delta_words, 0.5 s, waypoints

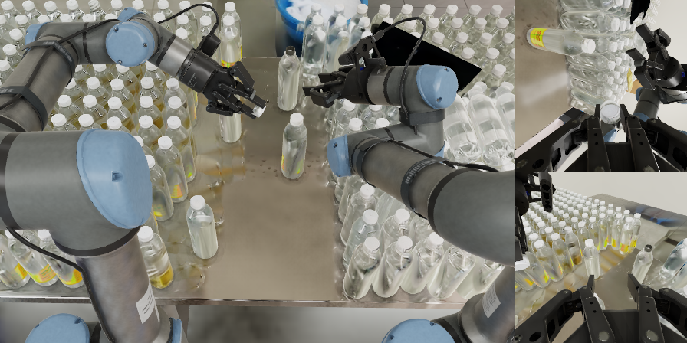R 128 775 813, -63 52 57, 67 0 74, 50. L -3 762 729, 84 47 -28, 51 -86 7, 29. Camera 1077, 0 80 59, 100 0 0

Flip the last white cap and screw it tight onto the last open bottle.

R right 0 tipaway 0 open 1 L up 67 away 18 cw 10 tipright 20 close 29
